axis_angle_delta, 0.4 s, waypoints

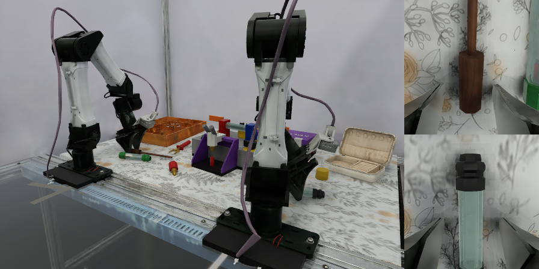R 219 -319 18, 17 -59 -79, -96 -27 -1, 55. L 225 321 17, 7 -41 -91, -99 -17 0, 48. Camera -482 -471 350, 81 53 -26, 55 -84 -1

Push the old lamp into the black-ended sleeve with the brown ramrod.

right position: -0.3 0.1 -0.5; rotation: 0.55 0.84 -0.01 1.1; gripper: 1.3
left position: -0.2 -0.3 -0.3; rotation: -0.85 -0.15 -0.50 0.9; gripper: 0.5
